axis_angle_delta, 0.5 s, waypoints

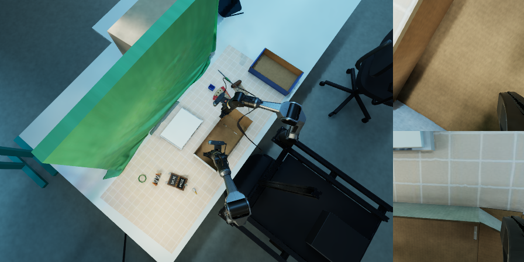R 413 -147 113, 18 14 -97, 5 -99 -13, 0. L 299 88 49, 20 -13 -97, -82 -56 -9, 0. Camera 319 238 1218, 13 -16 -98, -78 -63 0

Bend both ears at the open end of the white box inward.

right position: 0.0 0.0 0.0
left position: 0.1 -0.2 -2.7; rotation: -0.17 0.41 0.89 13.9
